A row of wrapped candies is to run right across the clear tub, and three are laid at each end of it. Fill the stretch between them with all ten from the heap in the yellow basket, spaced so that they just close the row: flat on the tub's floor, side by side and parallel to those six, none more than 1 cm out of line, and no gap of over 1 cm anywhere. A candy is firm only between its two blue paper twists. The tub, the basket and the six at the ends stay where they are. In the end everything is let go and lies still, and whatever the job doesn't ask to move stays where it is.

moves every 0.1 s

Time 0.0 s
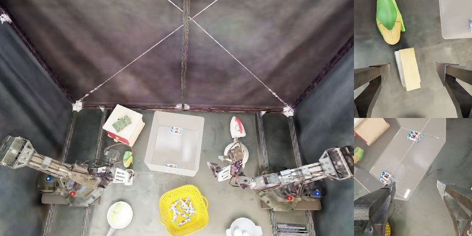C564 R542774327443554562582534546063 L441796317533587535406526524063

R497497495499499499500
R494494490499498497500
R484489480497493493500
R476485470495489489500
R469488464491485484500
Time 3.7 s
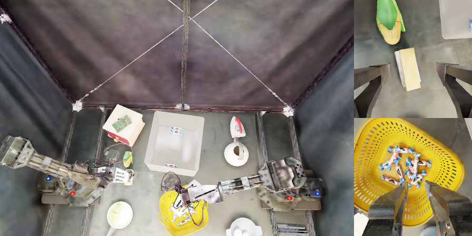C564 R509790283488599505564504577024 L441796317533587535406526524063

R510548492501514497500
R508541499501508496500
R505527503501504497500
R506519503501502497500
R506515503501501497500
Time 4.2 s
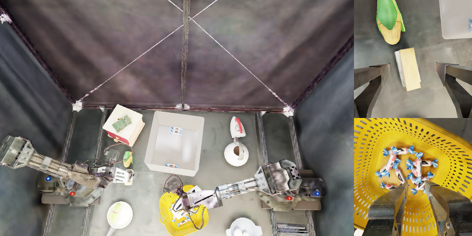C564 R509799281489599506571504570024 L441796317533587536406526524063

R507515503501501496500
R506514504501501496500
R506513503501501496500
R505510503501501497500
R504506503
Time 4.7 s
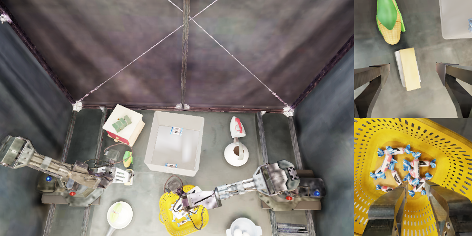C564 R511801281491599506572502570024 L441796317533587536406526524063

R502503502
R501502501
hold
hold
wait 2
R498506502
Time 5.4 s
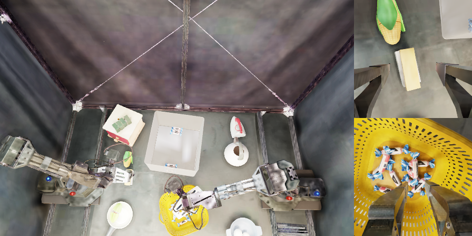C564 R511803282492599507572501570024 L441796317533587536406526524063

R495513504
R495518504
R496520505
R498517504
R498512503
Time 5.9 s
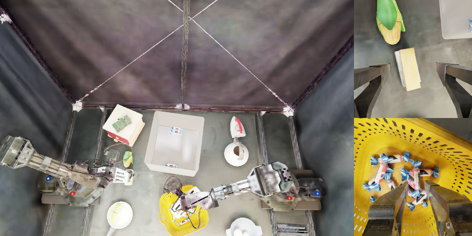C564 R510810282492599507572501570024 L441796317533587536406526524063

R499506502
R499503503
R500501501
hold
R500501502
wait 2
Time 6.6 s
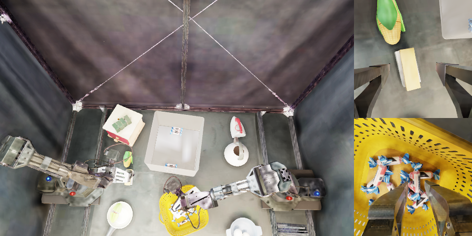C564 R510811283492599507572501569024 L441796317533587536406526524063

hold
hold
hold
hold
R499500500500499501482
R499499500500499501482
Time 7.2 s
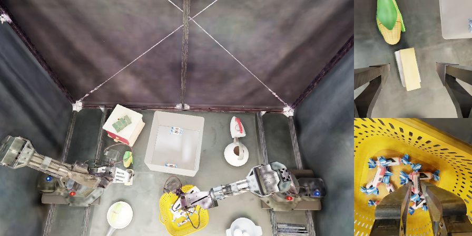C564 R510811283492599507572501570015 L441796317533587536406526524063

R500499500500499500492
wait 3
R499495500500500501500
R497491499500500502500
R495482499499500505500
R492473498499500507500
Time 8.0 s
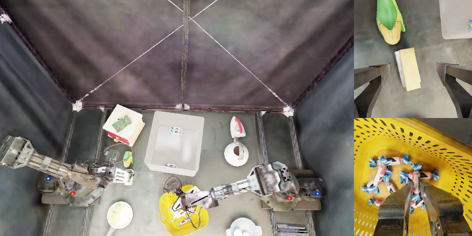C564 R509809283490599507571502570010 L441796317533587536406526524063

R492460502498498507500
R495453505498497505500
R492441518497493505500
R488433529496490507500
R485433543495487508500
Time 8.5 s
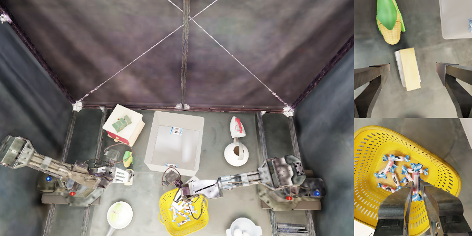C564 R507790290484599502561508579010 L441796317533587536406526524063

R484436551494486509500
R484446558493484510500
R483452563493483510500
R482468567493484510500
R481483569493484510500
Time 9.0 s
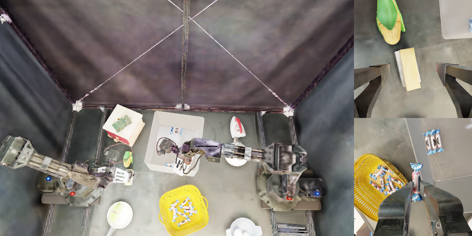C564 R502771319474596488535521591009 L441796317533587536406526524063

R483519558493485507500
R485541548494487507500
R488557529495490505500
R490563516496493504500
R493559505497496502500
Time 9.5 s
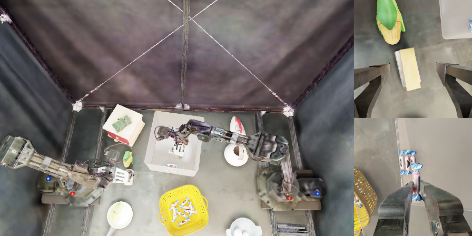C564 R498791337470593478516528595010 L441796317533587536406526524063

R495551501
R496535499
R497525500
R497513500
R498506499
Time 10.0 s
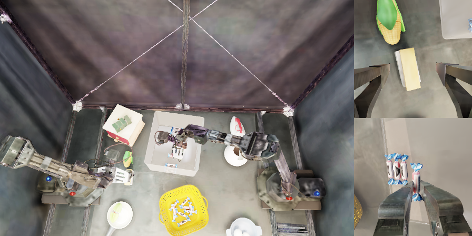C564 R497804338470593477515528595010 L441796317533587536406526524063

R498501499
R498501498
R498501498
R498501498
R498500499
hold
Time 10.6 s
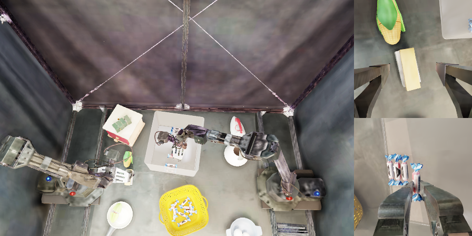C564 R497805338470592476516529594010 L441796317533587536406526524063

hold
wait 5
R497504497
R495509493
R494513492
R493514490
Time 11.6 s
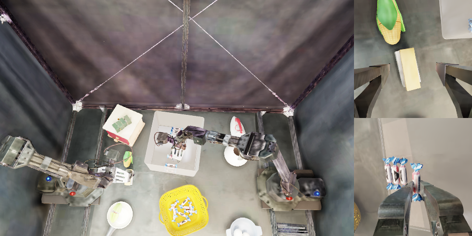C564 R496808337469592477516529594010 L441796317533587536406526524063

R495511491
R497509492
R498505495
R499503495
R500502496
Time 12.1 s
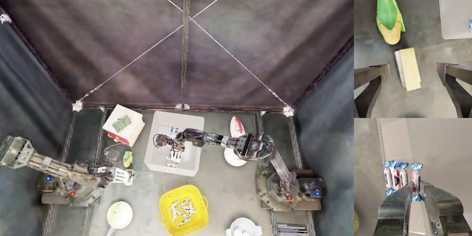C564 R495811336469592477516529594010 L441796317533587536406526524063

R500502496
R500501496
R500500496
R500500496
R500500496
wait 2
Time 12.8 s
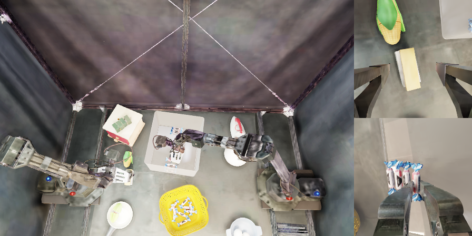C564 R494811335469592476516529594010 L441796317533587536406526524063

hold
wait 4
R500500501500500501509
R500500501500500501509
R500499501500500501506
hold
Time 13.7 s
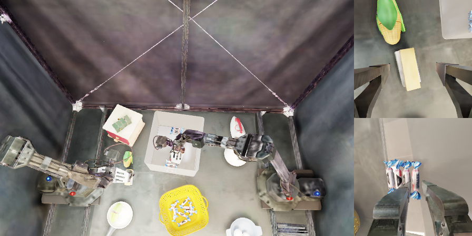C564 R495812335469592476516530594017 L441796317533587536406526524063

R499498502
R499498502
R498494501
R498491502501500502500
R496481502501500504500
R494473503502500506500
R495460500501500504500
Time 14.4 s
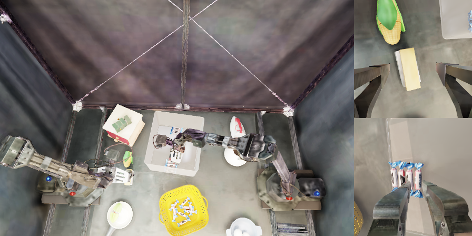C564 R494807335467591477514529595017 L441796317533587536406526524063

R498451500
R498436495501507500500
R497423492503513498500
R498423475504519496500
R499428459504523494500
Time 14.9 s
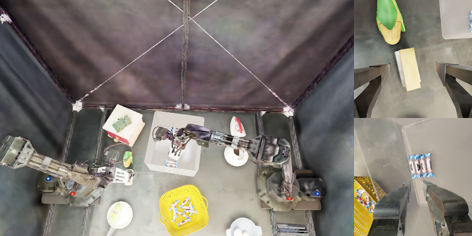C564 R495781330468593484536527589017 L441796317533587536406526524063

R500451442504527493507
R502471432505529492507
R503495430505529491500
R504508432505529490500
R505521436505530490500
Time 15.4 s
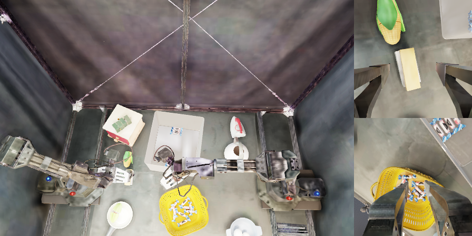C564 R497775300480598500577516562024 L441796317533587536406526524063

R504534439505530490500
R503546444504526490500
R502551449504523491500
R501549465504517494500
R500546476503511496500
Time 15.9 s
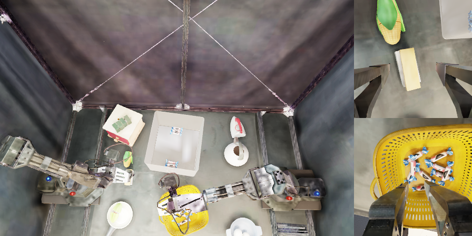C564 R499794277495600508596503529024 L441796317533587536406526524063

R499536489502506498500
R499527496502502499500
R500518500
R501511501
R502508502
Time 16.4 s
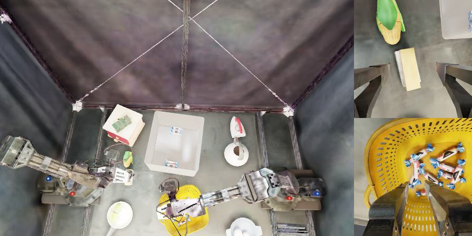C564 R498801275495600508596503526024 L441796317533587536406526524063

R502507501
R502506500
R502506502
R501504500
R501502500
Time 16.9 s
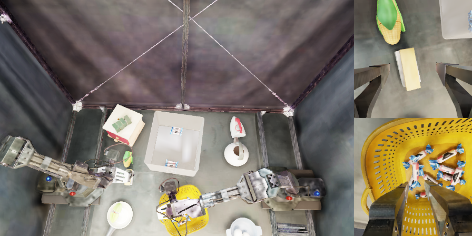C564 R498802275496599509597502526024 L441796317533587536406526524063

hold
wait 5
R500507500
R499514501500501500500
R499519501
R499519502
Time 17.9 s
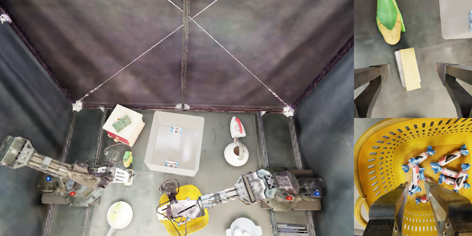C564 R498806275496599510597501526024 L441796317533587536406526524063

R500515502
R500512502
R499507503
R500503503
R500501502
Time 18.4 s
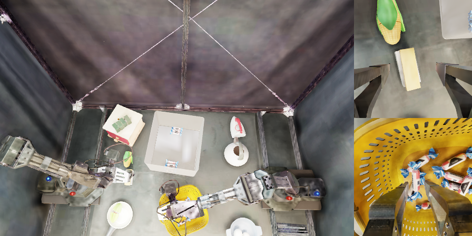C564 R498811275496599510597501526024 L441796317533587536406526524063

R499500502
R499500503
R499500502
R499500502
hold
R500500501500501500482
R500500501500501500482
R500500500500500500492
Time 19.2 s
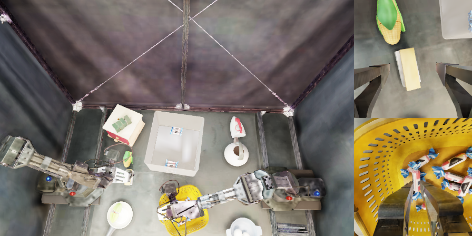C564 R498811275496599510597501525010 L441796317533587536406526524063

hold
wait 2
R499496500
R498492501499500501491
R495483499499500504491
R493475499499500506491
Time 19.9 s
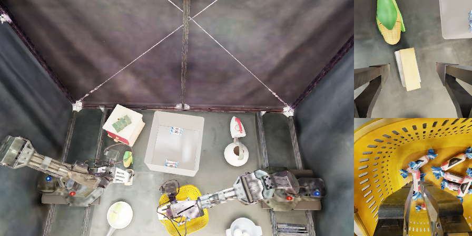C564 R498810275496599510597502525010 L441796317533587535406526524063

R493458502499497506491
R495447505499493505491
R495436519499487505491
R494429529499482507491
R494429544499476508491
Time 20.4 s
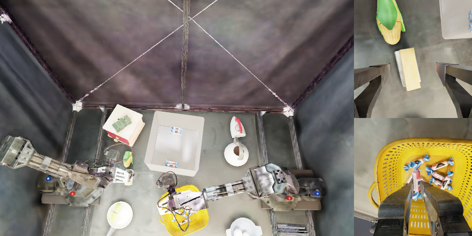C564 R497791283490599508590505544010 L441796317533587535406526524063

R494432553500473508491
R495441559500470509491
R496449563499469509491
R496460567499469509491
R497470571500470509491
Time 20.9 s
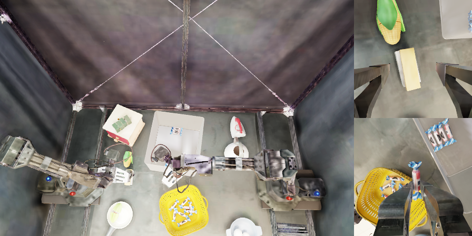C564 R497774311480598501556511582010 L441796317533587535406526524063

R496491567500471509491
R495508563499472509491
R495535548499476507491
R497558535499480505491
R496567518499488503491
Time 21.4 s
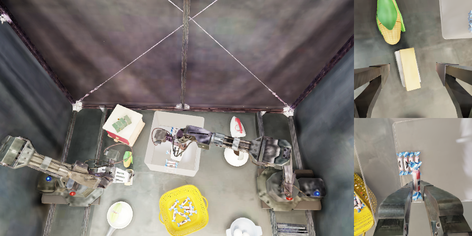C564 R497786336472596493520513597010 L441796317533587536406526524063

R496568508499494502491
R497559503499497501491
R498549502
R498534501
R498524501
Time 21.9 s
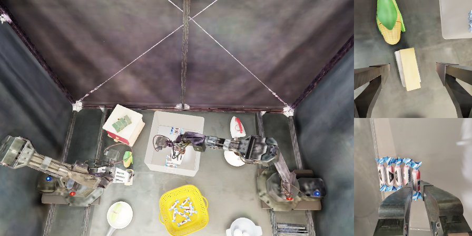C564 R496808338473596491515513598010 L441796317533587536406526524063

R498512499
R498505499
hold
R498500499
R498499499
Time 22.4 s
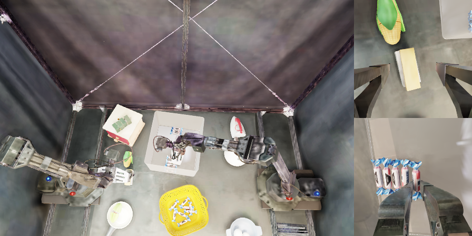C564 R496811338472596491516513598010 L441796317533587536406526524063

R498499498
hold
hold
hold
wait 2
R500500500500500501514
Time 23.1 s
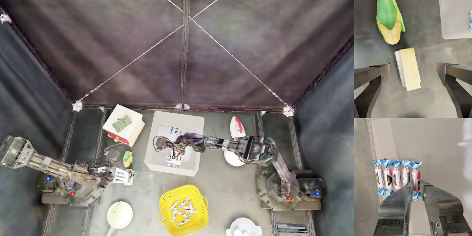C564 R496811338472595491515514598010 L441796317533587536406526524063

R500500500500500501509
R501500500500500500506
hold
hold
hold
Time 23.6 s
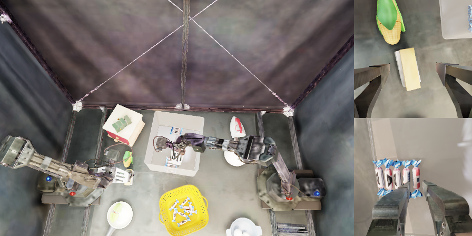C564 R496811338471595491515514598019 L441796317533587535406526524063

R499494501
R498491502500501502500
R495482502501501504500
R492473502502500506500
R494459500502500505500
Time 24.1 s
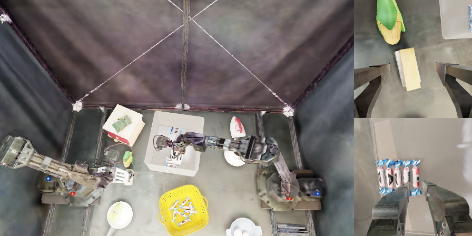C564 R495808338470595491515514598019 L441796317533587535406526524063

R496449499501500504500
R498436494500507502500
R498424491501514501500
R503422478501521499500
R506426463500525497500
